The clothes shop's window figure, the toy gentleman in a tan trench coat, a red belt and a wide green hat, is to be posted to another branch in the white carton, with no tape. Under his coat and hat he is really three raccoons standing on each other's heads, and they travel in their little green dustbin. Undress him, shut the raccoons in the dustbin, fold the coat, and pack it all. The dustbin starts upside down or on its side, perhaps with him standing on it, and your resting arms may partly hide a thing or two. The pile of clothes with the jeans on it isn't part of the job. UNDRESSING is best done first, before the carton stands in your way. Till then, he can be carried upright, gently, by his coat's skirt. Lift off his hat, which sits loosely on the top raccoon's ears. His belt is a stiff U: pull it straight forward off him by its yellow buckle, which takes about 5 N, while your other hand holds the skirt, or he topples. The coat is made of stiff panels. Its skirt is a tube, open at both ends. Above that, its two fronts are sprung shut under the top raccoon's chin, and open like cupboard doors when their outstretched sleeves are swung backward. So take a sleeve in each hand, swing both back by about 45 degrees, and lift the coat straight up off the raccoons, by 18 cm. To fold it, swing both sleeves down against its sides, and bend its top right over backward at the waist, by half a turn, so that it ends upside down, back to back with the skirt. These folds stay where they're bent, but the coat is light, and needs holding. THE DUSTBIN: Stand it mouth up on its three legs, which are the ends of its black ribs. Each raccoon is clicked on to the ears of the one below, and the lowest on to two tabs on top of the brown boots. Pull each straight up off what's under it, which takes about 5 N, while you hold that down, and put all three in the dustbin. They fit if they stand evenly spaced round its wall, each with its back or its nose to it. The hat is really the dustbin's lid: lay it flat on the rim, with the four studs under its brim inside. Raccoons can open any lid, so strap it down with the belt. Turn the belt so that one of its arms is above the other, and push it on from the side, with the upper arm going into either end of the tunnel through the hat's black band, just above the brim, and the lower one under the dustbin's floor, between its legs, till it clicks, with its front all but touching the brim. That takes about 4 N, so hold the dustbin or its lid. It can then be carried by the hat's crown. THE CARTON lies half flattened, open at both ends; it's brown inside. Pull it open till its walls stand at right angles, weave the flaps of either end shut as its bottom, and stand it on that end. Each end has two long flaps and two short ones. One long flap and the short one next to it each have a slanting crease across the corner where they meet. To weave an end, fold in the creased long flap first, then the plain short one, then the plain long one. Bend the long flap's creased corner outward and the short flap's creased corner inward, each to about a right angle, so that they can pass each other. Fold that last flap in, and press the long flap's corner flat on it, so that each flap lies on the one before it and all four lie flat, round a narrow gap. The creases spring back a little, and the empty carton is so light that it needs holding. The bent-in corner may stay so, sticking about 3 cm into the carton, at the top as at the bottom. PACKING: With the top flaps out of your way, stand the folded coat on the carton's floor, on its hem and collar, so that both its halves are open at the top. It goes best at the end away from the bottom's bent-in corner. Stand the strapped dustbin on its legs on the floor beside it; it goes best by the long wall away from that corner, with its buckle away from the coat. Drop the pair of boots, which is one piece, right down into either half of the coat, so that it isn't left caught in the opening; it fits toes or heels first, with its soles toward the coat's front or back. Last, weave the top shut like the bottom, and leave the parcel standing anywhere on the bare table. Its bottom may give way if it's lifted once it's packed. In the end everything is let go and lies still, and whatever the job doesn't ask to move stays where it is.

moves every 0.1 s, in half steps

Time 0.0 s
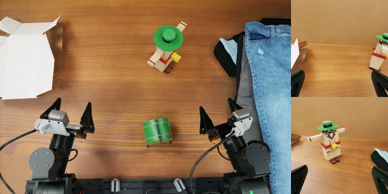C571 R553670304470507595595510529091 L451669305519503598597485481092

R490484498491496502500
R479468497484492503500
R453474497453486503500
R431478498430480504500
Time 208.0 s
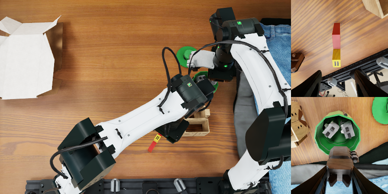C571 R560683330510600501518497598032 L514686284487597481581499441046

R504520489493502498500 L499506498497494503500
R502518490494502499500 L499506498497494503500
R502518493 L500506500498494501500
R501518492494502499500 L500506500498494501500
R501518492494502499500 L500506500497494500500
R502518493 L500506500497494500500
R502518493 L500506500498494501500
R502518493 L500506500498494501500
R502518493 L500506500498494501500
R502518493 L500506500498494501500
R502516490494502499500 L500506500498494501500
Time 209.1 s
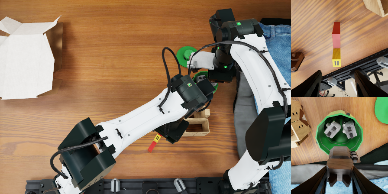C571 R560683330510599500518498598032 L514686283487597481581499441046

R501514494 L500506500498494501500
R500510497 L500506500
R502508499 L501506502
R502508499 L501504502
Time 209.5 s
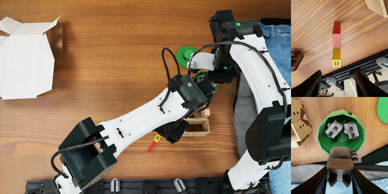C571 R560684329510599499518499598032 L513687283486597480582500443046

R500508500
R502508499
R502508499
R502508499
R502508499
R502508499
R500508500
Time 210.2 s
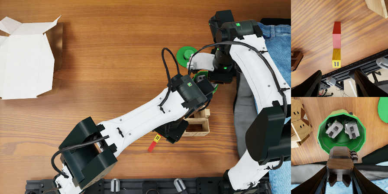C571 R560684329510599499518499598032 L513687283486597480582500443046

R500506500
R500506500
R500506500
R501504502
R500504503
R500504503
R500504503
R500504503
R500504503
R500504503
R500504503
R499506506502502499500 L503498500502500496500
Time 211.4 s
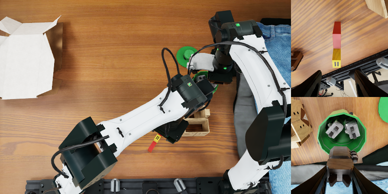C571 R560685329510599499518499598032 L513687283486597479582500443046

R498508510 L506496501505500491500
R498514507 L503510497505500491500
R497518505 L499518490505502493500
R497524503 L497516484503502495500
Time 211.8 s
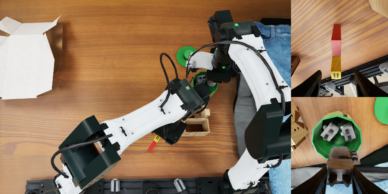C571 R560686331510599500519498598032 L513693283486597479582499443046

R497528497498500501500 L502512480505502493500
R498530494 L506506482506502492500
R499530493 L507500486506502492500
R499528496 L508492488506502492500
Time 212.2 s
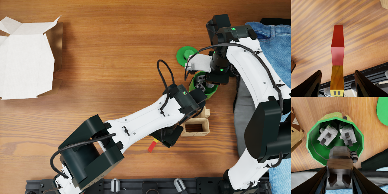C571 R560691331510599501520497598032 L512699282486597479583500444046

R499528496 L509488489506502492500
R501530494 L509482492506502492500
R499530493 L512478493506504492500
R499530493 L503484497503504495500
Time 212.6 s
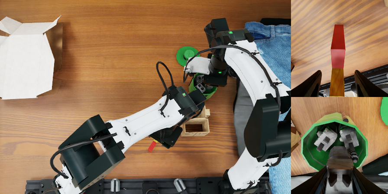C571 R560695331510599501520497598032 L511700281486597479583500445046

R501528494 L494492502500502497500
R499522496 L496490501
R499518496 L500488500
R501512492496500498500 L503488500
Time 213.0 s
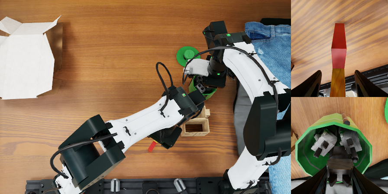C571 R560698331510599501520497598032 L511700281485596478583500445046

R501508486495500497500 L504488502502504496500
R501506489 L501488502
R499504490 L504488502502504496500
R498504491 L504488502503504495500
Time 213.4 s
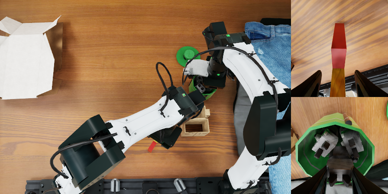C571 R560698330510599500520498598032 L511700281485596478583500445046

R499504493 L505488503503504495500
R499504493 L504488502502504496500
R499502493 L504488502502504496500
R499502493 L505488503503504495500
R498502494 L505488503503504495500
R498502494 L504488502503504495500
R498502494 L504488502502504496500
R498502494 L504488502502504496500
R498502494 L504488502503504495500
R498502494 L505488503503504495500
R501502494 L504488502502504496500
R502502496 L504488502502504496500
R502502496 L505488503503504495500
L505488503503504495500
L504488502502504496500
L504488502502504496500
L505488503503504495500
R500502503 L505482503505506493500
R499502508503500500500 L504478502506506492500
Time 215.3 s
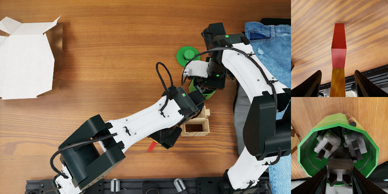C571 R560699330511599499520499598032 L511700281485596478583500445046

R499504508 L504474502506506492500
R499504506 L504470502508508491500
R500504503501498502514 L504478502505506493500
R499504506501498502506 L504486502503506495500
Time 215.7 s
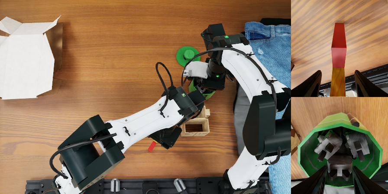C571 R560700329511599498520499598036 L511700281485596478583500445046

R500502503 L504488502502506496500
R500500500500500500500 L503488500502504496500
L504488502502504496500
R500498503 L504488502502504496500
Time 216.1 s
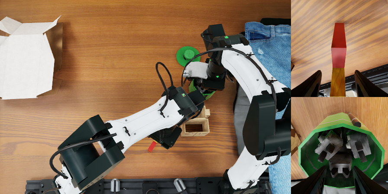C571 R560700329511599498520500598038 L511700281485596478583500444046

R499498506 L504488502502504496500
R499498506 L504488502503504495500
R499498506 L504488502503504495500
R499498506 L503488500502504496500
R499498506 L501488502502504496500
R499498506 L504488502502504496500
R499498506 L504488502502504496500
R499498506 L504488502502504496500
R500498503 L504488502502504496500
L504488502
L504488502
L504488502
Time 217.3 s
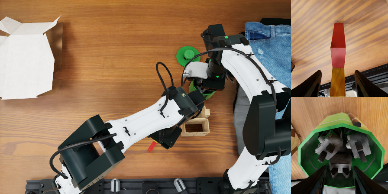C571 R560700329511599498520500598038 L511700281485596478582500443046

L504488502
L504488502
L504490502
L505490503
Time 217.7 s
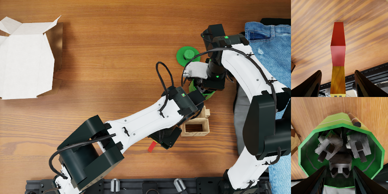C571 R560700329511599498520500598038 L511700281486597478582499443046

L504492502
L504494502
L504496502
L501496502
L503496503
L501496502
L504496502
L503496500
L501496502
L503496500
L503496500
R497472515508498501500 L501496502502500499494
R494446531517498504500 L501496502502500499494
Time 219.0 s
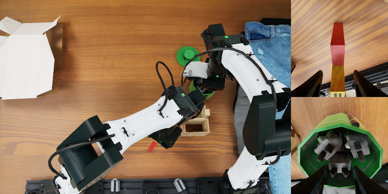C571 R560700329511599499520499598038 L511699281486597479582499442043

R494434531517498504500 L501496502502500499488
R496430514513500503500 L504496502502498499488
R498422504510502502500 L503496500502498499488
R497412503508502504500 L501496502502498499488
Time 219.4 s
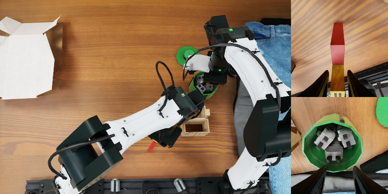C571 R560691332510599501520496598038 L511699281486597479582499442023

R482410523513522510511 L501496502502498499488
R470414538516544516511 L503498500502498499489
R457434570525576524515 L501498502502498499491
R445462590528600531510 L501500502502498499492
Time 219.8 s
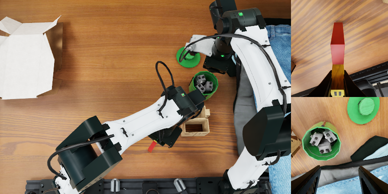C571 R557676340507599512541486590056 L511699281486597479582499442013

R442520593521618537508 L501500502502498499495
R441558591517626543500 L501500502502498499495
R446600576510624546500 L501500502502498499504
R450624562504620546500
